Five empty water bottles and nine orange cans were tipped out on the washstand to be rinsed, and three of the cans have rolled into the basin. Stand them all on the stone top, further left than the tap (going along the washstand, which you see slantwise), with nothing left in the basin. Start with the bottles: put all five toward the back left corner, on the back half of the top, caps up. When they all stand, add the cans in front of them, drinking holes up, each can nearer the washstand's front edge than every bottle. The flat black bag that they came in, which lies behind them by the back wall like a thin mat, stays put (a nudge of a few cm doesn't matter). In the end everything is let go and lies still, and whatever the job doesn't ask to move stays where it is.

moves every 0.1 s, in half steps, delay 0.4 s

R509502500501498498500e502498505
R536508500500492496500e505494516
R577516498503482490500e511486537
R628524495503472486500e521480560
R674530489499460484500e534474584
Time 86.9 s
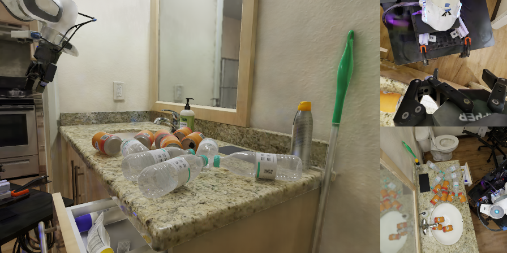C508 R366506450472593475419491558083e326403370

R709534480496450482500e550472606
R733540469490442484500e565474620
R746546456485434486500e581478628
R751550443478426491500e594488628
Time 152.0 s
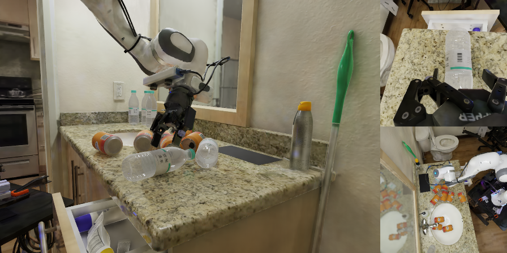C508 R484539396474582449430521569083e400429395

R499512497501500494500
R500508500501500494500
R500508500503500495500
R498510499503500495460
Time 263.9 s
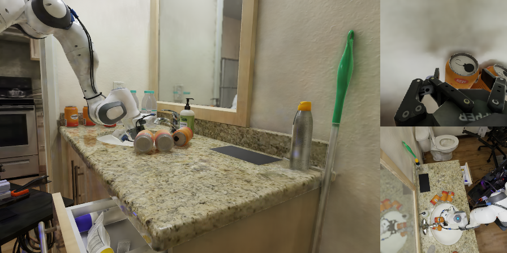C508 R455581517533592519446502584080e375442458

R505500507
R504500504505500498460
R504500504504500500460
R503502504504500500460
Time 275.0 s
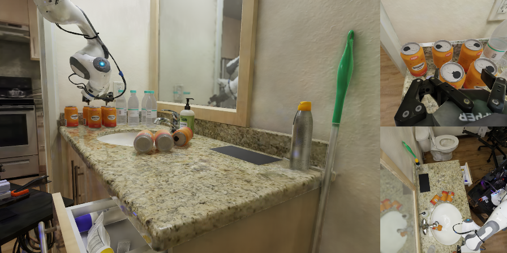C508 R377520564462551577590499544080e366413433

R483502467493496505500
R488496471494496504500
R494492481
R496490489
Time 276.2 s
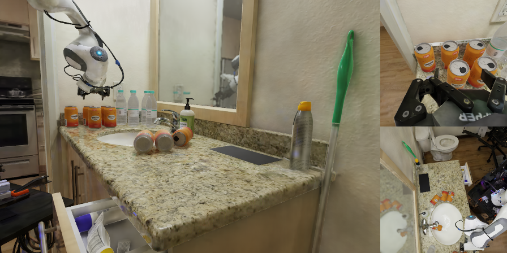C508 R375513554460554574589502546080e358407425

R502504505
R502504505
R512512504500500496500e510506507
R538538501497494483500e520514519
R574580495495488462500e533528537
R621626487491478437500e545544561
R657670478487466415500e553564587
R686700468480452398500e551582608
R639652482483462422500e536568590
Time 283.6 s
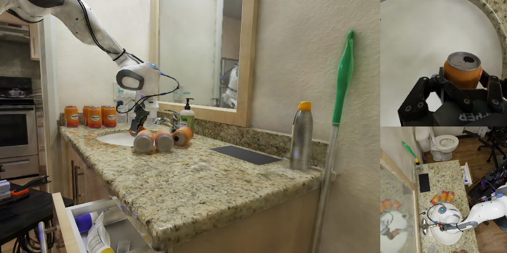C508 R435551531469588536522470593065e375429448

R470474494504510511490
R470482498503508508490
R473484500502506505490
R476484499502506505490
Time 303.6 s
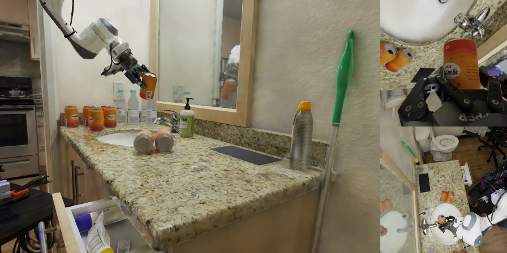C508 R453496522567574505526470592065e358405421

R294496571492420471490e448484478
R295504551491424473490e449484477
R300510532490428475490e452486476
R309514516489432477490e453486474
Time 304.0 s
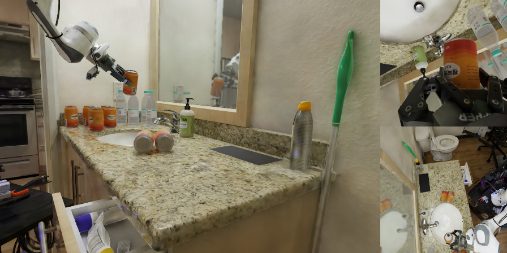C508 R430492542572562531485471594065e353404422

R319518499488436479490e455488473
R336520487489442481490e457488474
R355520476488448483490e460490473
R376518471490454484490e463490475
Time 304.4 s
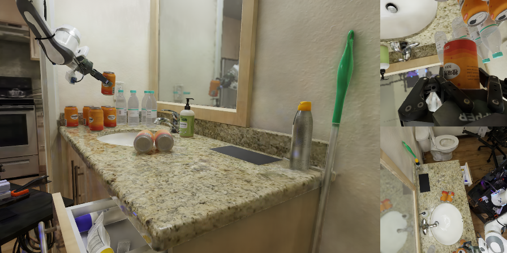C508 R394494557560553560440480577065e347402421

R395514468491462487490e468490475
R418510468493468487490e470492476
R439506469494476490490e474492476
R462500474496484494490e478494478
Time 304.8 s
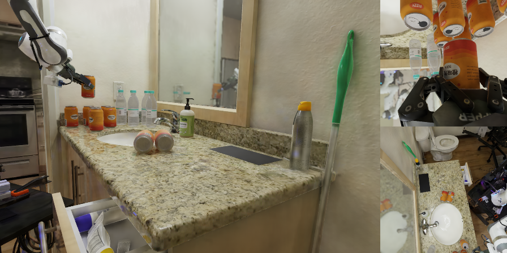C508 R368499558543553573417490556065e343402420

R479494478498492495490e481494479
R491490482
R496490485
R499488484
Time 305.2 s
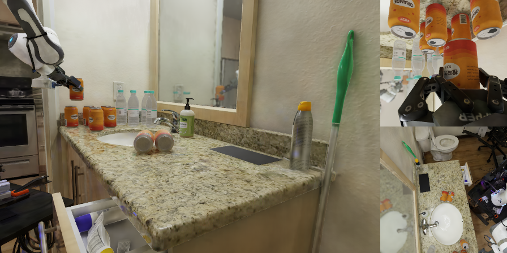C508 R355502556533554578409496541065e340401419

R499488484
R498490486
R499492488
R501494494
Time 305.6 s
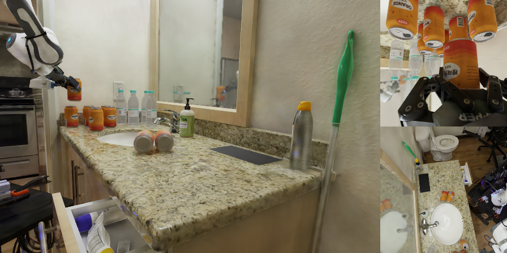C508 R354503555532554578408497539065e340401419

hold
hold
R501504503
R501504503
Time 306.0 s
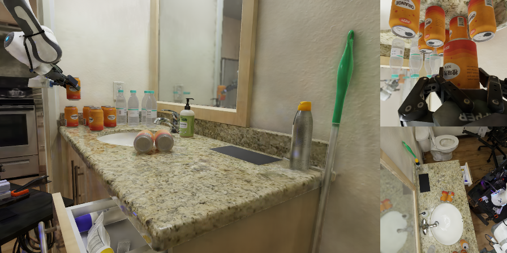C508 R353501553532553578408499539065e338401417

R498504504
R498504504
R498504504
R498504504
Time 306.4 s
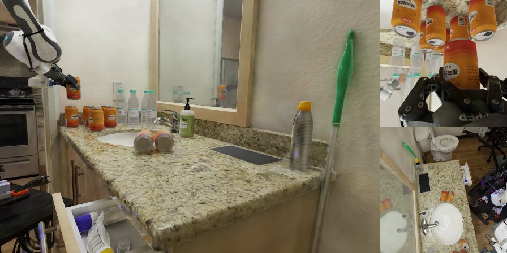C508 R353501553532553578408499539065e338400416

R500504504
R500504504
R500534504
R500562504
R500588504
R502602505
R499588506
R498586508
R497584510
R497570510
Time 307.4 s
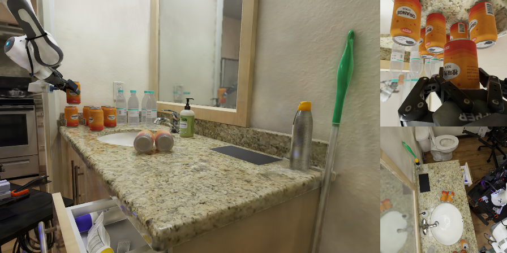C508 R354509552532554578408498538065e340402420

R496572507
R496572507
R496564507
R496558507
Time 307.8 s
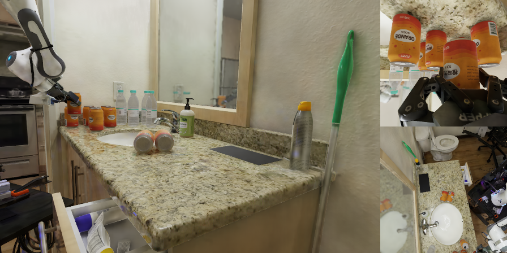C508 R354522552532555578408498539065e346405428

R496542507
R498530508e531522522
R499518511e530516515
R502510510
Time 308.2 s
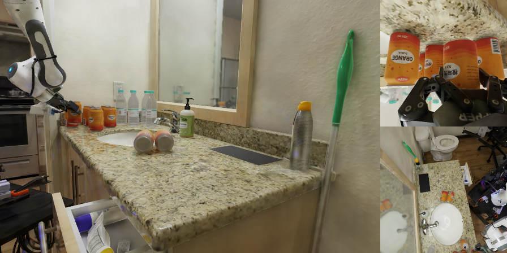C508 R354533552531555577408498539065e351409435

R504504509
R507500508
R505498507
R505498507
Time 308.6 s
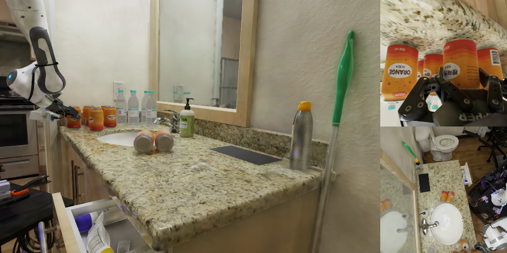C508 R353539552531555578408498539065e354411438

R505498507
R505498507
R504498506501500498515
R503498504501500498515
R503498504499500497515
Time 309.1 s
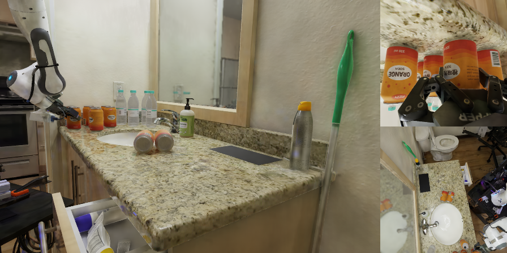C508 R353539552531554578408498539065e355412439

R501498503499498497510
R496486494
R493474483
R486446466
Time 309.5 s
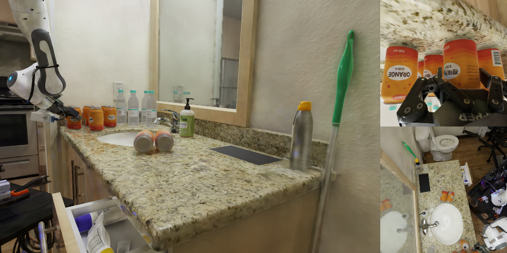C508 R353539553532554578408497539070e356412439

R483418449
R486384444
R491358442
R495344444
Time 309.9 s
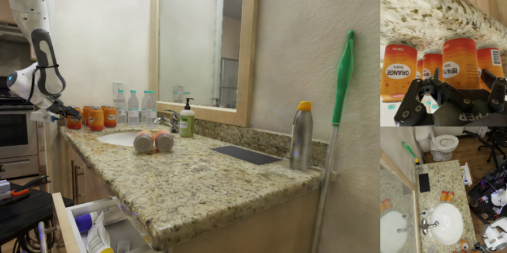C508 R353538553532553579408498538080e355412438

R497340443
R497342443501506498500
R499346444501506498500
R499360448501506498500
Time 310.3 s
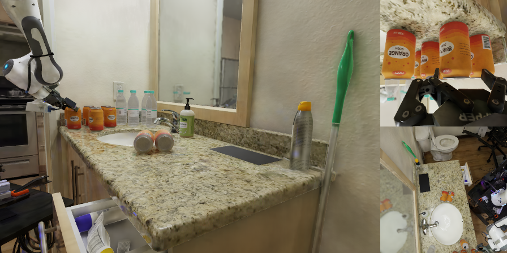C508 R350526551529554579407497537080e348406429

R500374451
R501414458e413500425
R503450463e436502450
R504478470
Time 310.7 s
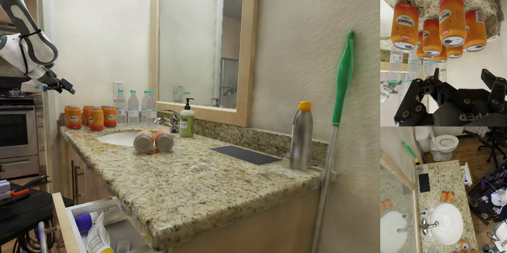C508 R348504547530554579407497537080e334400414

R501492476
R499496479
R498494481
R496492485
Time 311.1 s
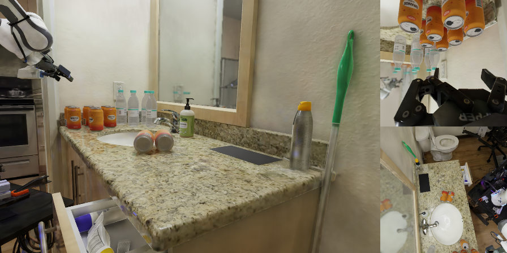C508 R349491544531553579407499537080e325399405

R499490488
R499492493
R500496496
hold
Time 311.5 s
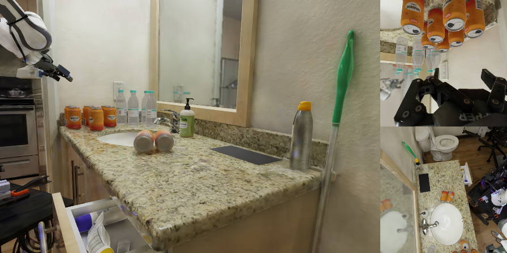C508 R349492543531554578408498538080e323399404

hold
R500504504
R500504504
R500502504
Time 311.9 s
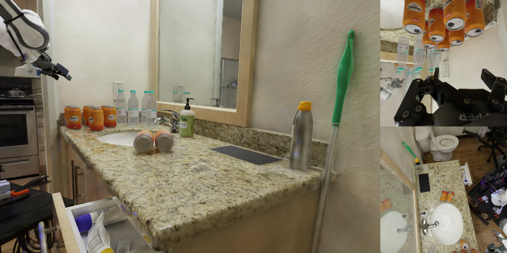C508 R348490541532553578408498539080e321399402

R500502504
R500502504
R500502504
R498502504
R502502505e506500505
R508500506498500499500e508498506
R519496507498500495500e509498504
R532492507498502490500e512498504
R548490506497504487500e515498505
R563488507497506483500e520498505
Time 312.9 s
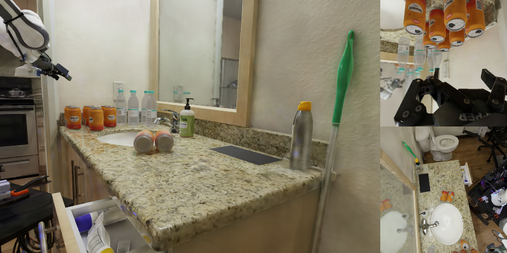C508 R349491541532553578408498539080e321400402

R578488506496508480500e521496506
R589490502493508479500e526496506
R597492498490510475500e528496507
R609494492487512473500e530496506
